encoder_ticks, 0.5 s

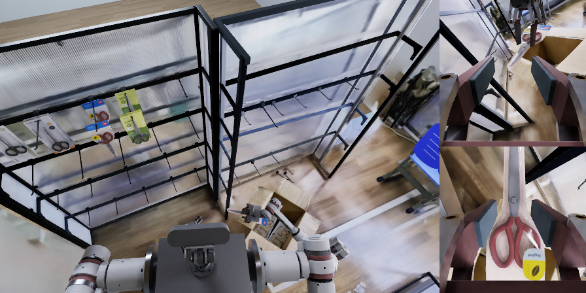R joints 114 -59 -125 -115 36 90 -32, 362 -218 589, 34 20 -92, 92 -26 29, 41. L joints -65 -73 146 -121 -5 20 47, 303 -24 654, 45 -85 -27, -83 -29 -47, 44. Camera -124 -36 1995, 57 -4 -82, -5 -100 1
3346,1375,625,739,2458,3076,1687,41,1313,1216,3714,675,1995,2271,2580,44

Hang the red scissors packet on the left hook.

3438,1354,523,741,2512,3054,1471,0,1248,1182,3739,767,1991,2264,2554,46
